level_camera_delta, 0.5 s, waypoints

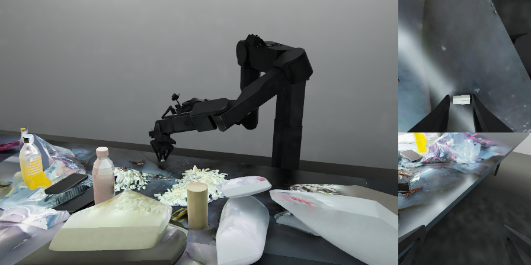R -161 685 2049, -87 39 -31, -34 -2 94, 99. L -170 796 1830, -9 99 11, 79 0 62, 28. Camera 811, 0 34 94, 100 0 0

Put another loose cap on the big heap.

R501501498 L507484491500500500488
